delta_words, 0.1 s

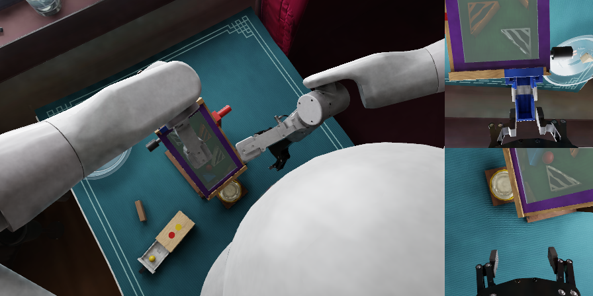R 114 772 196, -30 94 -14, -50 -3 86, 70. L -151 647 275, -27 91 32, -77 0 -64, 29. Camera 916, 0 97 26, 100 0 0

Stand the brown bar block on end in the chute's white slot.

R right 0 tipaway 0 open 1 L right 5 up 21 near 15 ccw 3 tipright 3 close 1
